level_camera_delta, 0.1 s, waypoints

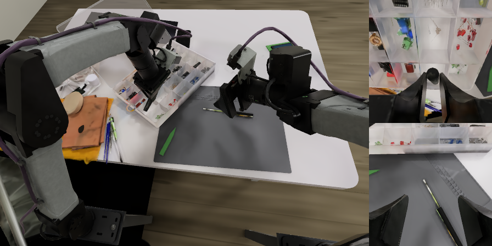R 92 448 325, -67 46 58, 66 1 76, 75. L -144 491 367, 9 99 14, 75 2 -66, 19. Camera 561, -6 88 46, 100 7 0

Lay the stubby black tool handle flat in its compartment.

R500500500500500500500 L496514494496499502497
